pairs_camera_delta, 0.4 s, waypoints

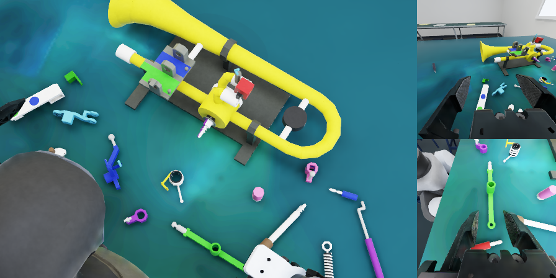R 65 216 893, -60 -11 79, 53 -79 30, 41. L -329 -87 862, 68 -54 50, 72 64 -28, 82. Camera 949, 0 -36 -93

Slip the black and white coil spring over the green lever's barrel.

R: position x=-24 y=-8 z=+32 rotation rx=+0.0 ry=+0.4 rz=+0.2 grip=-16
